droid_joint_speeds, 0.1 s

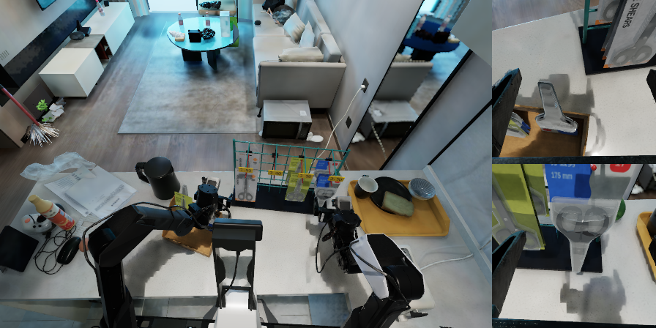R joints 7 89 -20 -68 -10 1, 407 -313 274, 94 -5 -33, -5 -100 0, 100. L joints -42 101 -58 -25 34 -5, 427 104 268, 83 -13 -54, -17 -98 -3, 100. Camera -43 -19 1051, 62 2 -79, 6 -100 1

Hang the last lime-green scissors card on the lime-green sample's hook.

[0.00, 0.00, 0.00, 0.00, 0.00, 0.00, 0.00, 0.44, -0.30, -0.08, 0.80, -0.59, 0.05, 0.00]
